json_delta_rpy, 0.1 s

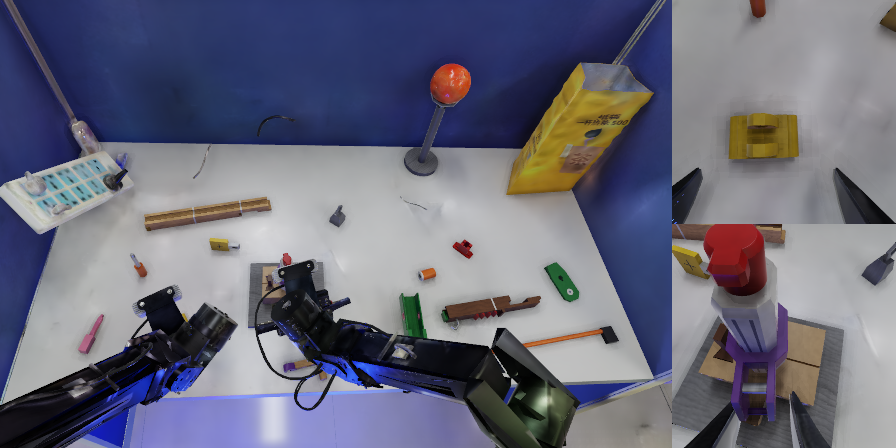R 341 1 62, 72 21 -66, 29 -96 0, 31. L 279 205 49, 53 27 -80, 47 -88 1, 86. Camera -2 9 853, 54 -10 -84, -6 -99 8

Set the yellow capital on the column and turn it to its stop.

{"right": {"position": {"x": -0.3, "y": -0.3, "z": 0.5}, "rotation": {"roll": 0.8, "pitch": -3.1, "yaw": 0.1}, "grip": 0.36}, "left": {"grip": 0.99}}
